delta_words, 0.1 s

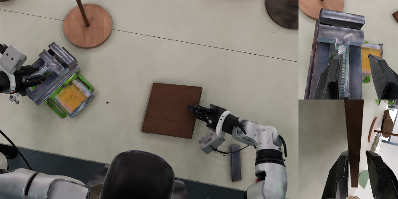R 118 1054 282, -79 42 44, -41 -90 13, 21. L -282 974 357, 60 68 43, 72 -22 -65, 33. Camera 1117, 0 96 28, 100 0 0

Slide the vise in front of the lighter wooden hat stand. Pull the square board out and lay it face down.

R right 3 down 12 near 2 tipnear 2 tipright 6 open 10 L right 64 up 11 away 2 tipnear 3 tipright 3 open 1
